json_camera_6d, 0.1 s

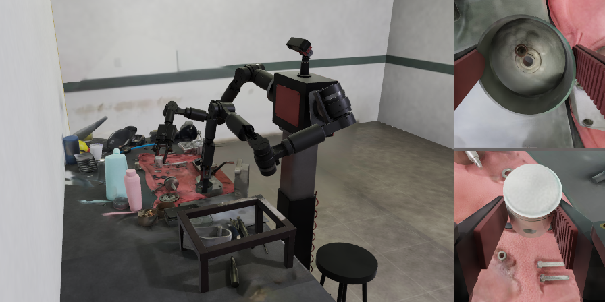R -352 52 2104, -11 87 -49, -99 -4 15, 38. L -106 163 1791, -14 94 32, -17 -34 92, 73. Camera 851, 0 -94 -34
{"right": {"position": [-0.352, 0.052, 2.104], "rotation": [-0.110, -0.499, -0.859, -0.987, -0.045, 0.153], "gripper": 0.038}, "left": {"position": [-0.106, 0.163, 1.791], "rotation": [-0.976, -0.071, -0.204, -0.168, -0.344, 0.924], "gripper": 0.073}}

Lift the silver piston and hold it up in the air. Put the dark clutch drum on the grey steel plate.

{"right": {"position": [-0.318, 0.056, 2.048], "rotation": [-0.038, -0.499, -0.866, -0.998, -0.016, 0.053], "gripper": 0.028}, "left": {"position": [-0.070, 0.192, 1.748], "rotation": [-0.975, -0.072, -0.209, -0.172, -0.343, 0.923], "gripper": 0.064}}
